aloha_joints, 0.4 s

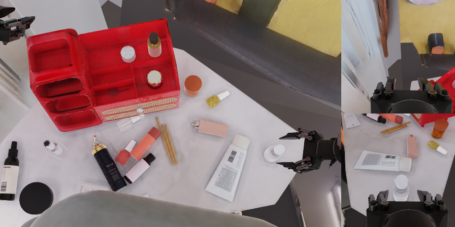R joints 23 12 -100 93 34 12 -43, 335 -287 63, 1 59 -81, 100 -1 1, 67. L joints -22 7 57 -121 -93 41 -12, 474 359 334, 68 -18 -71, -25 -97 0, 51. Camera 108 -32 1107, 26 5 -97, 18 -98 0
[-0.377, 0.117, 1.001, -2.104, -1.630, 0.718, -0.207, 0.57, 0.410, 0.212, -1.747, 1.620, 0.594, 0.216, -0.755, 0.75]

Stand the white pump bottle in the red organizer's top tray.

[-0.377, 0.117, 1.001, -2.104, -1.630, 0.718, -0.207, 0.57, 0.361, 0.274, -1.760, 1.595, 0.607, 0.227, -0.701, 0.30]
